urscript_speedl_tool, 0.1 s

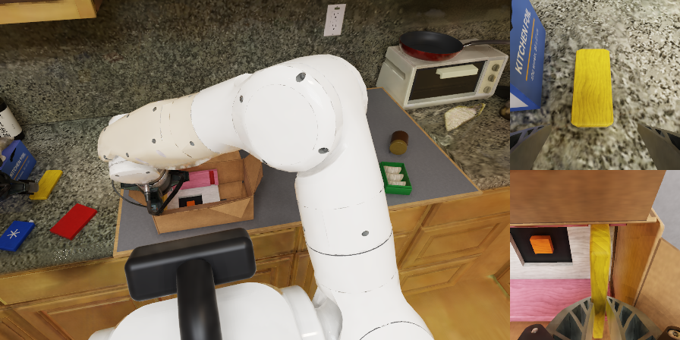R -228 585 548, -12 86 49, -98 -2 -20, 10. L -640 664 611, 2 77 64, 100 -1 -1, 71. Camera 735, 0 69 72, 100 0 0

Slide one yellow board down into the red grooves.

speedl(in_tool([0.016, -0.002, 0.021, 0.00, 0.00, 0.00]), a=5) # right
rq_move(255) # right
speedl(in_tool([0.000, 0.000, 0.000, 0.00, 0.00, 0.00]), a=5) # left
rq_move(39) # left
